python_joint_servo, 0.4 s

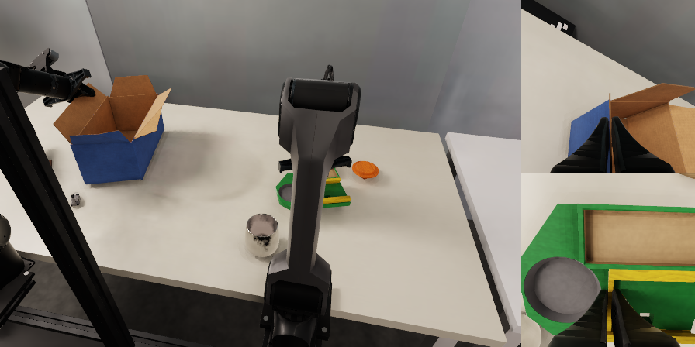R joints 0 105 -66 3 60 -23, 319 -293 67, -4 1 -100, 35 -94 -3, 4. L joints 25 100 -63 -76 30 55, 465 336 170, 79 -26 -56, 12 -82 55, 3. Camera -316 -294 630, 75 15 -64, 20 -98 1
right.servo_j([0.000, 1.836, -1.155, 0.053, 1.046, -0.398])
right.gripper.move(0.004)
left.servo_j([0.434, 1.740, -1.096, -1.330, 0.527, 0.954])
left.gripper.move(0.003)

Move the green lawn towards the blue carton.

right.servo_j([0.149, 1.884, -1.254, 0.053, 1.096, 0.113])
right.gripper.move(0.000)
left.gripper.move(0.000)
